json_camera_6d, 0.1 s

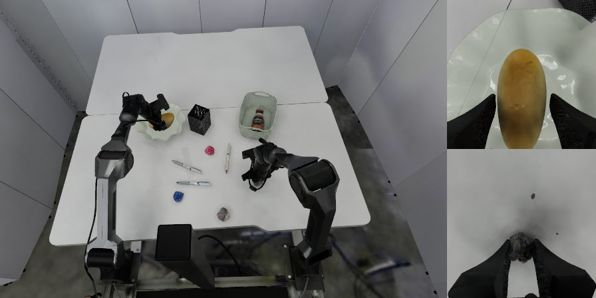R 138 122 1025, 0 51 86, 94 -29 17, 25. L -281 -124 1147, 21 22 95, 51 81 -30, 66. Camera 963, -1 -52 -86
{"right": {"position": [0.138, 0.122, 1.025], "rotation": [-0.331, -0.812, 0.481, 0.944, -0.285, 0.167], "gripper": 0.025}, "left": {"position": [-0.281, -0.124, 1.147], "rotation": [0.835, -0.548, -0.057, 0.509, 0.807, -0.300], "gripper": 0.066}}

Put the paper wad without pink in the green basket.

{"right": {"position": [0.138, 0.109, 1.003], "rotation": [-0.330, -0.812, 0.482, 0.944, -0.285, 0.166], "gripper": 0.000}, "left": {"position": [-0.281, -0.124, 1.147], "rotation": [0.835, -0.547, -0.057, 0.509, 0.807, -0.300], "gripper": 0.067}}
